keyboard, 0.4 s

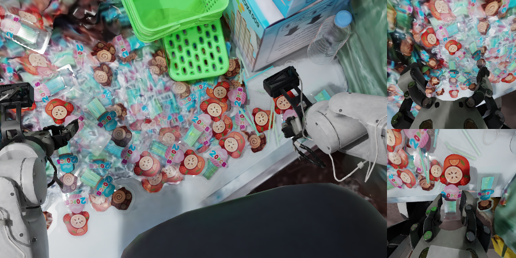R 226 1053 228, -14 96 23, 87 1 50, 42. L -303 958 196, -7 83 55, 99 0 12, 120. Camera 1123, 0 98 20, 100 0 0

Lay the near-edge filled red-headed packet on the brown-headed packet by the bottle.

R> d10 f1 w3 e3 x4
